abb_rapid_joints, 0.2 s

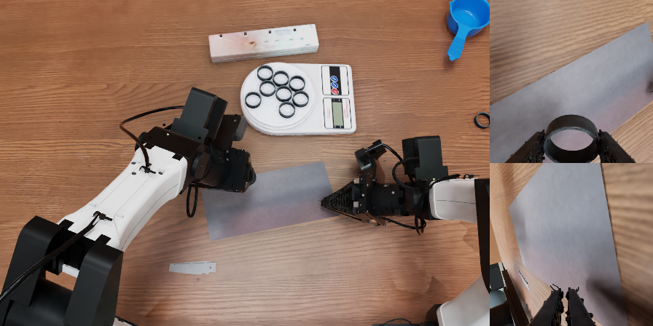R joints 3 102 30 -2 -58 19, 250 -95 21, 11 84 -53, -8 -52 -85, 0. L joints -23 95 55 -33 23 -15, 284 57 78, 10 -46 -88, -22 -87 43, 30. Camera 21 46 901, 33 1 -94, -2 -100 -1
T_ROB_R: MoveAbsJ [2.9,101.8,30.0,-2.2,-58.2,18.7], vmax, fine, tool0;
T_ROB_R: g_MoveTo 0.0;
T_ROB_L: MoveAbsJ [-23.0,95.2,55.4,-33.2,22.8,-15.1], vmax, fine, tool0;
T_ROB_L: g_MoveTo 30.4;

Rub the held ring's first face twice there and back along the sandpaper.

T_ROB_R: MoveAbsJ [1.9,103.5,28.4,-0.9,-55.5,18.3], vmax, fine, tool0;
T_ROB_L: MoveAbsJ [-28.6,102.7,64.4,-44.7,7.0,-22.7], vmax, fine, tool0;
T_ROB_L: g_MoveTo 0.0;
